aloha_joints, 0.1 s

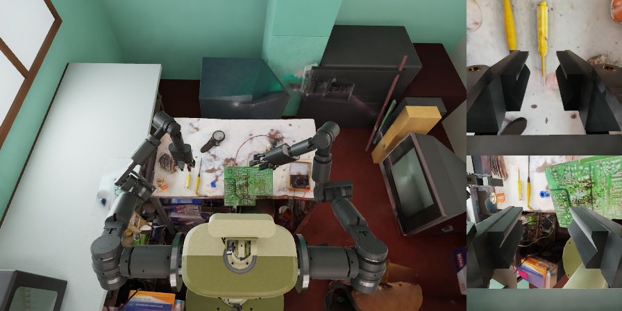R joints -38 92 84 -102 50 128 50, 421 -82 297, 13 57 -81, -3 -81 -58, 40. L joints -146 -86 135 -68 140 -108 -37, 494 252 117, 0 0 -100, 7 100 0, 24. Camera -141 26 1375, 49 -1 -87, 1 -100 1
[-2.545, -1.496, 2.358, -1.187, 2.440, -1.878, -0.650, 0.31, -0.670, 1.613, 1.468, -1.788, 0.871, 2.235, 0.876, 0.52]

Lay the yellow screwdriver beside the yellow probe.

done
